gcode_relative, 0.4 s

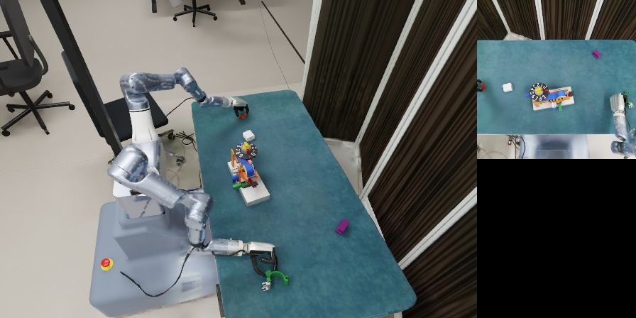R 409 -445 26, 11 -58 -81, 96 26 -6, 39, tips -23 95 111, -39 127 134, -34 77 77, -48 82 64, -65 80 58. L 499 487 8, 20 -37 -91, 88 48 0, 16, tips -6 102 110, 12 114 144, 13 82 72, 32 78 72, 49 80 66. Camera 225 -829 1142, 12 65 -75, 98 -19 -1

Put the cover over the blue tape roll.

T1 G91 G1 X0.9 Y-2.2 Z-5.3 A0.0 B0.0 C0.0 S44.8
T2 G91 G1 X0.0 Y0.0 Z0.0 A0.0 B0.0 C0.0 S0.0
